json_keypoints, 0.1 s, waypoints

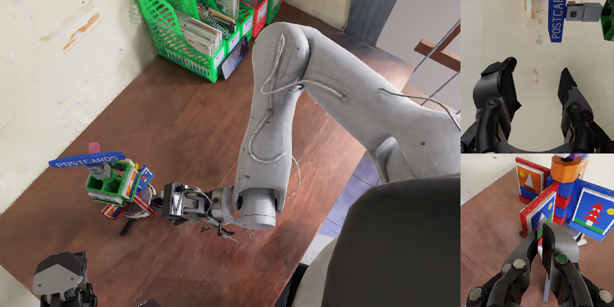R 447 -93 191, 93 30 -21, 30 -95 0, 4. L 450 48 440, 50 -86 8, 6 -6 -100, 42. Camera 229 -14 903, 12 -34 -93, -94 -34 0
{"right": {"points": [335.0, -128.6, 215.7, 443.2, -81.5, 190.7, 450.6, -104.6, 190.7]}, "left": {"points": [390.0, 151.0, 430.4, 451.9, 45.7, 409.4, 448.3, 49.4, 470.8]}}

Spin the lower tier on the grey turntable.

{"right": {"points": [339.8, -107.1, 215.2, 448.5, -61.0, 190.9, 455.5, -83.6, 190.9]}, "left": {"points": [390.4, 151.2, 430.2, 452.3, 45.9, 409.1, 448.7, 49.6, 470.6]}}
